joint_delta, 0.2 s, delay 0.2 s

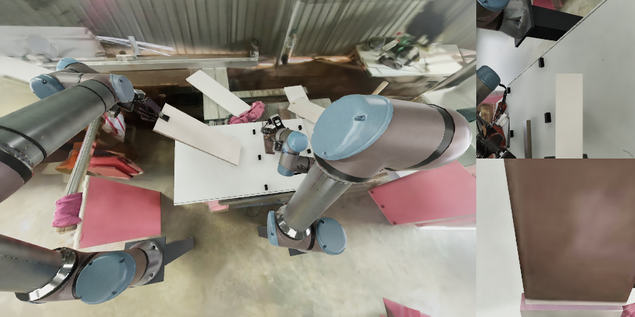R joints 75 -67 142 -208 -76 2, 555 -300 82, 72 5 -70, 12 97 19, 60. L joints 84 -71 93 -89 -146 26, 522 207 263, -30 -80 -51, 14 50 -86, 16. Camera 73 4 781, 41 -13 -90, -15 -99 8

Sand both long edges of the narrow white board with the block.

R504563475463417397460 L578715486695367887484
